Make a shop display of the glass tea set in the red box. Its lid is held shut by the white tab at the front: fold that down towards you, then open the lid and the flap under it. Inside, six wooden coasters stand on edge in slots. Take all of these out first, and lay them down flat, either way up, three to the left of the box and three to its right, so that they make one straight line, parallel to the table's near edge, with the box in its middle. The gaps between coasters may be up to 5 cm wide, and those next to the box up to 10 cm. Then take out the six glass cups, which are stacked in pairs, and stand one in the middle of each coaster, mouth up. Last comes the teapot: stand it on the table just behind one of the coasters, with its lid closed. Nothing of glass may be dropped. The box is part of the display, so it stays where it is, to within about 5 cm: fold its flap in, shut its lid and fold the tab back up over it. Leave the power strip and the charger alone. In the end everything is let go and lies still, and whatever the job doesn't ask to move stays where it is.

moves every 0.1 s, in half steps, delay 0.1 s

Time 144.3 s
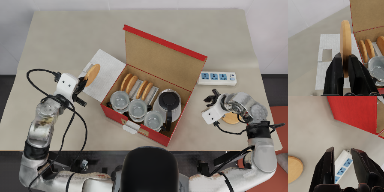C564 R555683333467585542441447561021e578648273 L447653343537533587583530453007e422656265

R425468513501482482500e480502535 L410506508519478541494
R423470515501484482500e475504542 L412512506517476541494
R425468519505486480500 L414516504515476541494
R427470521506488478500 L414518502513478543494
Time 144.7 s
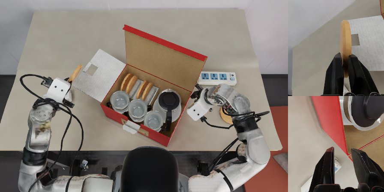C564 R544680335471588538432453556021e574647278 L434656344521533592580549465007e422659261

R427478521506490478500 L416522500511480543494
R427488521506492478500 L416526498509480541494
R427492523506494478500 L418530496507480540494
R430494525508494477500 L419534494505482540494
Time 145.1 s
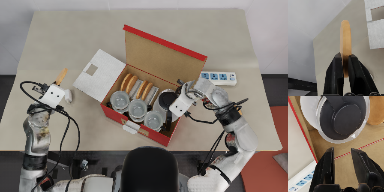C564 R528677338479590538423461550021e566646287 L419662343501530595569569478007e422662256

R430496527508496475500e437476542 L423540491501484538494
R434498531508498475500e430472537 L425544489497484538494
R436504530510500475500 L429548485494486536494
R436512530510502473500 L431552483492488535494
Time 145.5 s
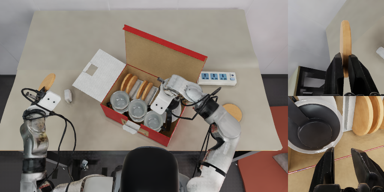C564 R515678342489591540416470546021e554643295 L406670341487529595556581483007e422664253

R438512532514502469500 L434554478492488533494
R440512534516502467500 L436556478490490533494
R458516531519504461500 L440562476486490531494
R466518526521504456500 L442564476484492529494
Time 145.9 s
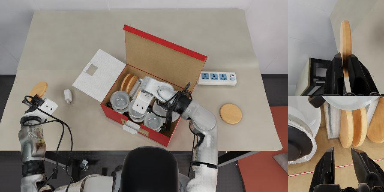C564 R503683345502590543412481544021e540643298 L397678338477530593545588483007e422666251

R487506521516504469500e438490496 L446568474482492527494
R501492516513504483500e470484494 L448570472482492527494
R507488510508502493500 L467546480487494521494
R500492504504500496500 L473544484487496519494
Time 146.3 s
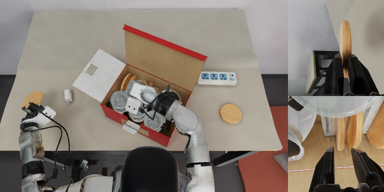C564 R501686348517586549411492545021e530643298 L389689335468534589534591477007e423667251

R496488504504498496500 L475542486487496519494
R494488504506498496500 L473548484485496517494
R496490502 L481532485489498513494
R498496502 L485528489489498513494
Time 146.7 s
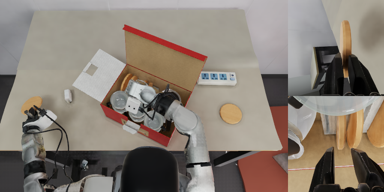C564 R501685348517585550411492545021e530643298 L386696333464536586527592473007e423669252

R498496500 L487526491491498513494
Re496486496 L487528491491498513494
Re496484496 L487524489491496511494
R500504498 L487520491491498511494
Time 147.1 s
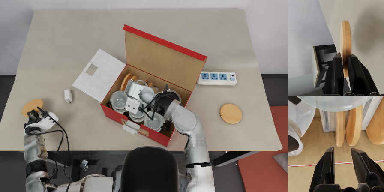C564 R500684348518584552410492544021e529642298 L385701332462538584523592469007e424670253

R502506498 L487518491491498511494
L487518491493498511494
L491518491493498509494
L489512491493498509494
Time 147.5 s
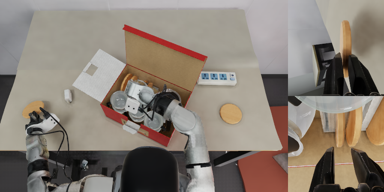C564 R500684348518584551411492544021e529641298 L384704332460539583521592467007e424671254

L489506493494498506494
L491502493496500506494
L492500495496500506494
L492500495496500506494
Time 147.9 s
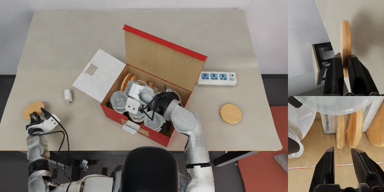C564 R501685348518584551411492545021e529641298 L384705332460539583521592466007e424671254

L491502493496500504494
L494498494
L496498496
L498498498
